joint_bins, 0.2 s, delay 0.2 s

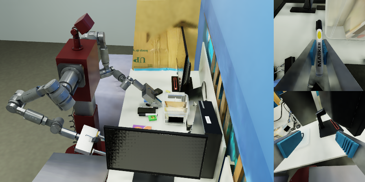R joints 32 -100 84 123 -24 3 -148, 227 -385 163, 93 0 -36, -12 -94 -32, 74. L joints -93 -87 145 -97 36 74 -64, 494 231 33, 72 7 -69, 9 -100 0, 12. Camera 503 -1498 1314, -9 82 -56, 99 10 0

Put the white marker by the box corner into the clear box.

128 128 128 128 128 128 128 255 126 128 125 125 126 132 130 0
